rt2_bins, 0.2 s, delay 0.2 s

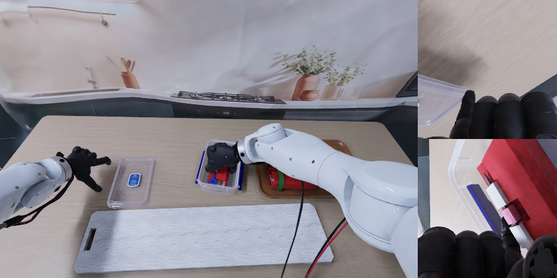R 590 -52 43, 25 -8 -96, -20 -98 2, 66, tips -21 -114 209, -17 -196 199, -10 -146 111, 0 -145 100, 18 -139 91. L 545 392 37, 3 -26 -96, 100 -2 4, 86, tips -21 91 211, -12 200 208, -2 137 116, 12 137 103, 26 136 94. Camera 84 -9 698, 69 0 -72, -1 -100 0

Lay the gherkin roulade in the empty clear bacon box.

0 128 128 128 128 128 128 107 128 128 128 128 128 128 128 128 128 128 128 128 128 128 128 128 128 128 128 128 128 22 128 128 128 128 128 128 128 128 128 128 128 128 128 128 128
